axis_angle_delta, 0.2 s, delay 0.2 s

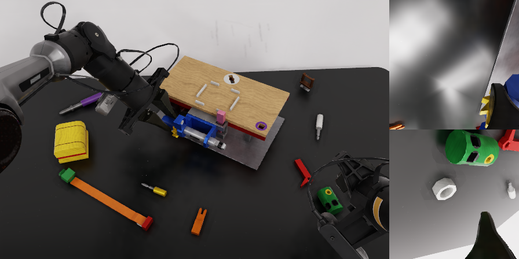R 269 -226 96, 67 -9 -73, 60 64 48, 36. L 436 86 68, -5 -55 -83, 82 -49 28, 21. Camera 14 19 567, 62 2 -78, -1 -100 -3

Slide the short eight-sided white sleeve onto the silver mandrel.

right position: 0.1 -2.0 -1.9; rotation: -0.94 0.33 0.01 17.3; gripper: 3.6
left position: -0.4 -0.7 0.1; rotation: -0.59 0.64 -0.49 1.4; gripper: 0.0
